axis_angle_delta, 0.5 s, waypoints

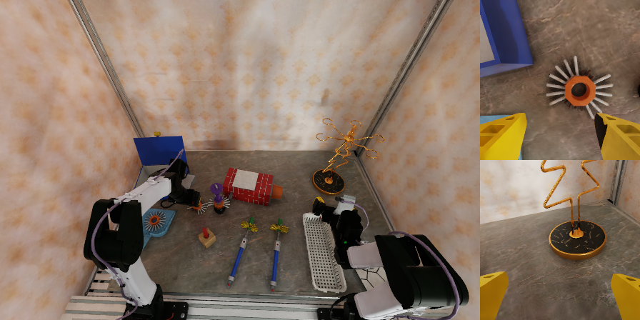R 368 -316 109, 96 -12 -25, -16 -98 -13, 93. L 386 273 73, 31 -5 -95, -14 -99 1, 62. Camera -86 24 823, 69 3 -72, 4 -100 -1

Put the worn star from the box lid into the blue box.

right position: 0.0 0.0 0.0
left position: 0.5 -1.9 -2.0; rotation: 0.48 0.86 -0.17 1.8; gripper: 6.2
